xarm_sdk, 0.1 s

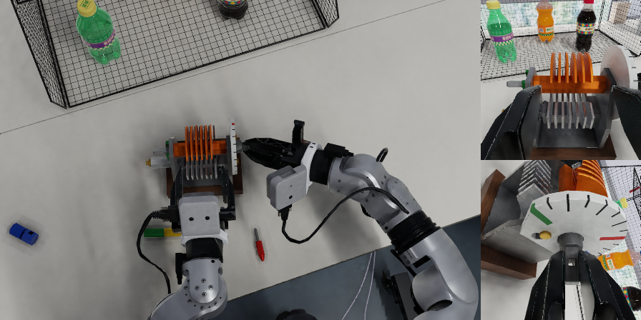R 366 -41 114, 50 82 -28, 56 -6 82, 10. L 328 36 142, 98 -11 -17, -11 -99 0, 55. Camera 87 22 917, 31 -5 -95, -17 -99 0
right.set_servo_cartesian([366.0, -41.3, 113.6, 108.8, -29.5, 139.4])
right.set_gripper_position(104)
left.set_servo_cartesian([328.0, 36.2, 141.9, -178.8, -80.2, -7.4])
left.set_gripper_position(571)

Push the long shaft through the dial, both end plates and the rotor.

right.set_servo_cartesian([366.6, -35.6, 113.5, 113.7, -35.7, 136.4])
right.set_gripper_position(0)
left.set_servo_cartesian([328.0, 36.2, 141.8, -178.9, -80.2, -7.3])
left.set_gripper_position(575)
